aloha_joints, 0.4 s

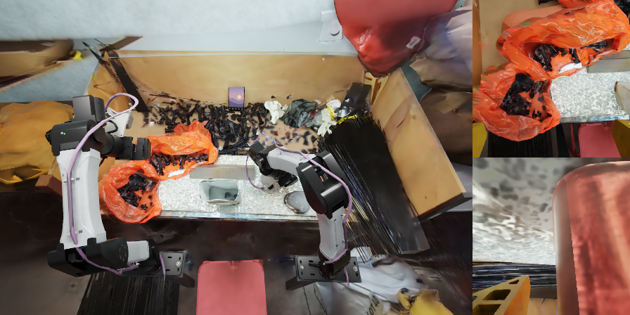R joints 33 119 75 -53 40 -80, 346 -196 40, 28 -58 -76, 90 43 0, 42. L joints 12 77 97 -84 6 12, 271 335 315, 45 -2 -89, -2 -100 1, 94. Camera -126 -3 936, 52 2 -85, 3 -100 -1
[0.204, 1.337, 1.690, -1.466, 0.107, 0.203, 1.00, 0.577, 2.075, 1.315, -0.924, 0.696, -1.396, 0.45]

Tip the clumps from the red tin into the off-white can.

[0.204, 1.337, 1.690, -1.466, 0.107, 0.203, 1.00, 0.576, 2.075, 1.312, -0.920, 0.696, -1.398, 0.00]
